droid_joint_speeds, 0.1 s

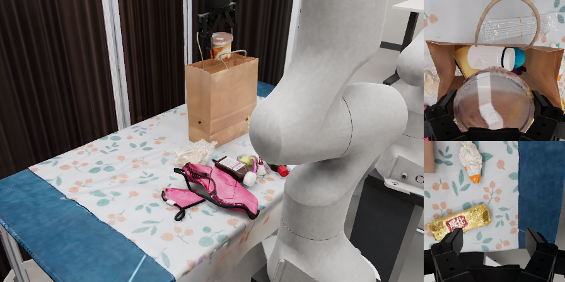R joints -4 -22 -11 -141 -5 119 -57, 408 -366 313, 0 -1 -100, 0 -100 1, 67. L joints -26 5 -2 -112 -7 122 -69, 524 -50 327, 5 -15 -99, -1 -99 15, 74. Camera -241 750 616, 61 -62 -49, -71 -71 1

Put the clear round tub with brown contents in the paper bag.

[0.00, 0.00, 0.00, 0.00, 0.00, 0.00, 0.00, 0.22, -0.26, 0.56, -0.03, 0.58, 0.81, -0.68, -0.60, 0.60]
